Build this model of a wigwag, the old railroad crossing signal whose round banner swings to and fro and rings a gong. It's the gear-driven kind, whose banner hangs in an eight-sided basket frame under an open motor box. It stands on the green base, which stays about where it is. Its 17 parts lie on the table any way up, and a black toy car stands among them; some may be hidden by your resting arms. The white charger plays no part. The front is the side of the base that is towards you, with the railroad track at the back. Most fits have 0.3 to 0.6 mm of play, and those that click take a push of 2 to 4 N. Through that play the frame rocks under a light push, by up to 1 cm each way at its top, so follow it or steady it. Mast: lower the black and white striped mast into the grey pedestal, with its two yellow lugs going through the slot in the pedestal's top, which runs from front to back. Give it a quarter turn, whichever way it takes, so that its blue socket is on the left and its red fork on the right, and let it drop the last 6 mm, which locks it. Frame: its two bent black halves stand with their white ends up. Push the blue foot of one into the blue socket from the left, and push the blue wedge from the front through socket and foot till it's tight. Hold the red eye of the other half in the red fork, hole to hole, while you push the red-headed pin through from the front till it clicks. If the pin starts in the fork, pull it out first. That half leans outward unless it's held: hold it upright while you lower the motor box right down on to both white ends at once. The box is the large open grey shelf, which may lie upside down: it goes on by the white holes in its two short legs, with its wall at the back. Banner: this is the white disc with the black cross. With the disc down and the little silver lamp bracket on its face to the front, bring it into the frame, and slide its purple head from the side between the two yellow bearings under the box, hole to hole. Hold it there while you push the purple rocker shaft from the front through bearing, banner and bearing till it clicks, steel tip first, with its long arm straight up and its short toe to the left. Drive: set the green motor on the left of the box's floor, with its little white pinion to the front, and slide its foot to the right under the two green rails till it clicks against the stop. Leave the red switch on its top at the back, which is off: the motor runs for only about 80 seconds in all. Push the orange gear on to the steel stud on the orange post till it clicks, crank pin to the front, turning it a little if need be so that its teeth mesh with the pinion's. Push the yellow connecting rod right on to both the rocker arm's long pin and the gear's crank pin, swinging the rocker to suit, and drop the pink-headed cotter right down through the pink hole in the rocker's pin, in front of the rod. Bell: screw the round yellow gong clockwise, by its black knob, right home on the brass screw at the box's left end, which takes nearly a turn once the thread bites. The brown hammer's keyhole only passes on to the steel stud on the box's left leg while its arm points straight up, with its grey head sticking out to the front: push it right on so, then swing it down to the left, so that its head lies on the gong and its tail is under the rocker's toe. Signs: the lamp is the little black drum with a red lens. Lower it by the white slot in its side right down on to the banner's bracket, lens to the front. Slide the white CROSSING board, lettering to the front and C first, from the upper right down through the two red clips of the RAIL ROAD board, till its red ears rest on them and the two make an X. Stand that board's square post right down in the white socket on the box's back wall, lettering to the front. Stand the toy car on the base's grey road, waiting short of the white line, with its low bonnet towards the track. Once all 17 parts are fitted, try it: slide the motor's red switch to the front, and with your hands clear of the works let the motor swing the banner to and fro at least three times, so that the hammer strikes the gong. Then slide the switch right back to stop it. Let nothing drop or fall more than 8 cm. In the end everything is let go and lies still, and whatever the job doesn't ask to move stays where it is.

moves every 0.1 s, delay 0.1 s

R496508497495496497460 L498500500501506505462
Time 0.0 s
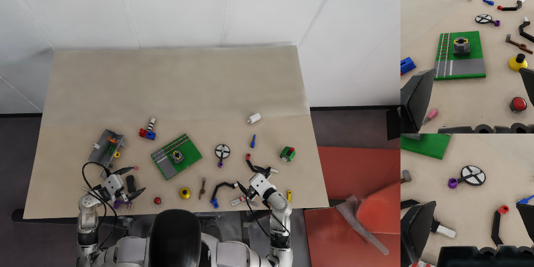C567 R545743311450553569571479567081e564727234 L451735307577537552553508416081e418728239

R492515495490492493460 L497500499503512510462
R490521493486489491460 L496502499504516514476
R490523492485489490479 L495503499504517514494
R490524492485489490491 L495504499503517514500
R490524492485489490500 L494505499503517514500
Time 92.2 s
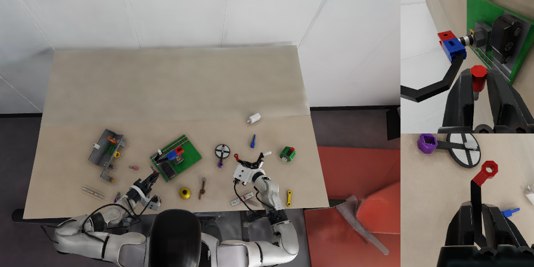C567 R545758326468565569532439572010e569719250 L465748314556542571463590476013e411699258

R487492504515483490491
R486491505515483490491
R484491506515483490491
R483492506515483491491
R482492507515483491491
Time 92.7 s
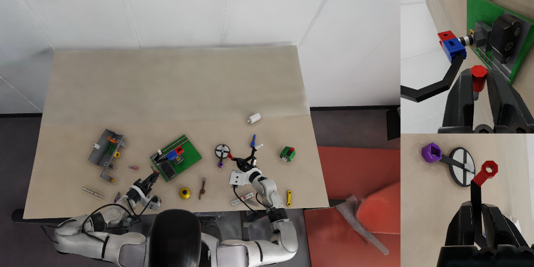C567 R539756329460556573504422562010e568719252 L465748314556542571463590476013e411699258

R482492507515483491491
R482492507515483491491
R482493506515483491491
R481493507515484491491
R480493507514484491491
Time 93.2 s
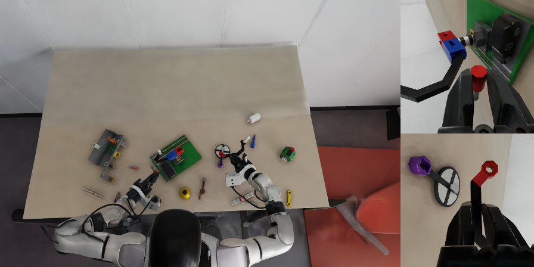C567 R533753332450548572481413544010e566720257 L465748314556542571463590476013e411699258

R479493509514484491491
R479494509514483491491
R479494509514483491491
R479495509514483490491
R478494509514484491491
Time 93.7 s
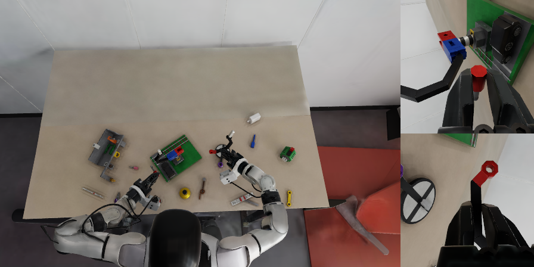C567 R522751338438541567457411515010e562720267 L465748314556542571463590476013e411699258

R478494510513484491491
R477495511513484491491
R477494512514484491491
R476495511514484491491
R476495512513484491491
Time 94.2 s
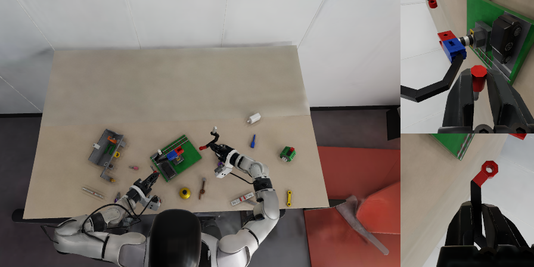C567 R513748343429538559446417487010e556718276 L465748314556542571463590476013e411699258

R476496510511486492491
R480497507509489493491
R483497505508492495491
R489495504505495497491
R490495501504497499491
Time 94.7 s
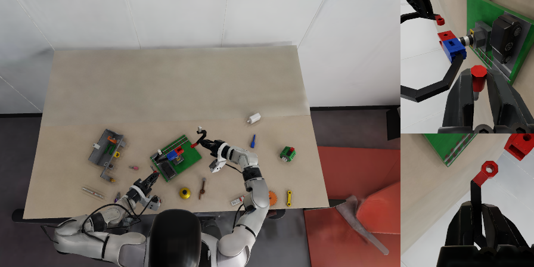C567 R504748347423539551441427467010e549715283 L465748314556542571463590476013e411699258

R490493499503498500491
R487492498503497501491
R487492498502497501491
R488493499502498501491
R488492499503498501491
